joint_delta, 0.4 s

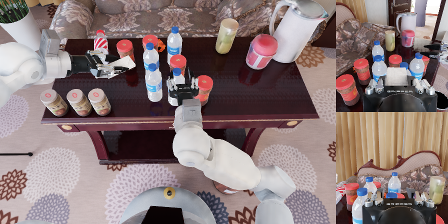R joints -22 69 -20 129 66 -39 77, 550 -18 223, 98 13 -14, 13 -99 1, 55. L joints 88 31 -50 -103 -99 13 32, 549 177 241, 51 -70 -51, -81 -59 0, 50. Camera 74 -1 764, 49 3 -87, 5 -100 0

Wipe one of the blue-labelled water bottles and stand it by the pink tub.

R556561431465534520566500 L519530477581517487629457
